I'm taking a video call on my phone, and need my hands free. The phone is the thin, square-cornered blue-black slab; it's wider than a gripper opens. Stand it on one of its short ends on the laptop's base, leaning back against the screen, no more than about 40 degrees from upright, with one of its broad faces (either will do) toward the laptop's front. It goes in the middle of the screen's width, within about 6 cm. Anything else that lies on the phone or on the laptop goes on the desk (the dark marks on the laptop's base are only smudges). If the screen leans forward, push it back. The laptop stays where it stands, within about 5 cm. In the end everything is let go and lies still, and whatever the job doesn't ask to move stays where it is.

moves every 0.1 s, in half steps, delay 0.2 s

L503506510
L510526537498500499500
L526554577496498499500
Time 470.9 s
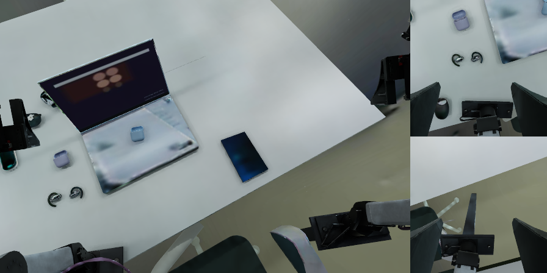C565 R613633338493588547599500515087 L393634307493588547599500516087

L552590611492496497500
L581622626489490496500
L609646625491486497500
L631658609492482499500
L647664583494480500500
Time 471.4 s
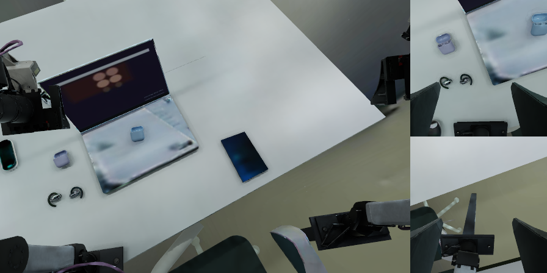C565 R613633338493588547599500515087 L406652331495589546599499511087

L645658557496478501500
L631642531499478502500
L604612513501480503500
L564574503501482503500
L527536503503484503500
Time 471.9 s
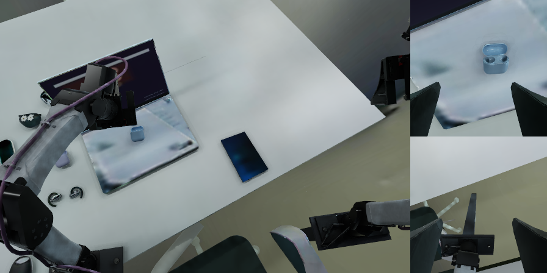C565 R613633338493588547599500515087 L435682343494590544599500513087

L504512506503486503500
L498504506503490503500
L501504504502494501500
L502504505
L503504503
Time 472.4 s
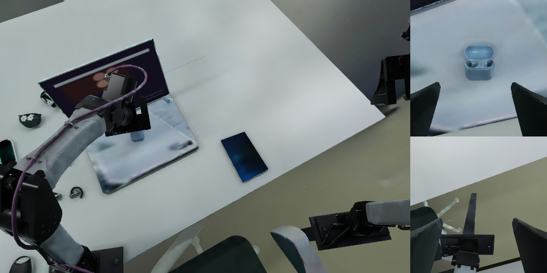C565 R613633338493588547599500515087 L440688343491589544598501519087

L503504503
L503504503
hold
hold
hold
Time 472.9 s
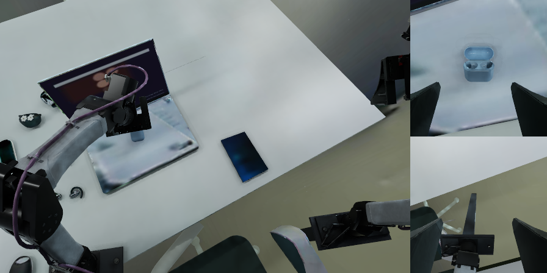C565 R613633338493588547599500515087 L440689344490589544598501521087

hold
L502518501500504500490
L503536503500508500490
L499538496497508503494
L498542489495508502494
L501536492497508501494
L501534492496508501500
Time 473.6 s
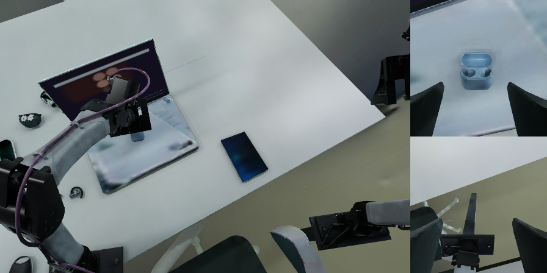C565 R613633338493588547599500515087 L441694345491588546598500520076

L501534492495508502500
L501524492496508501500
L501520492496508501500
L503518492496506499500
L502522494496506499500
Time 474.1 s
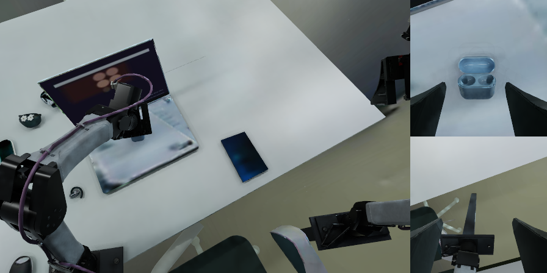C565 R613633338493588547599500515087 L441698345491588546598501519073

L501524492496506499500
L501524492496506501500
L501518490496506501500
L501512492496504499500
L503506492
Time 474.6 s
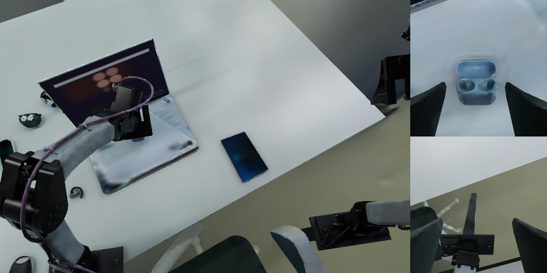C565 R613633338493588547599500515087 L441702345491588546598501518073

L502504494
L502504494
L502504494
L502504494
L501502496
hold
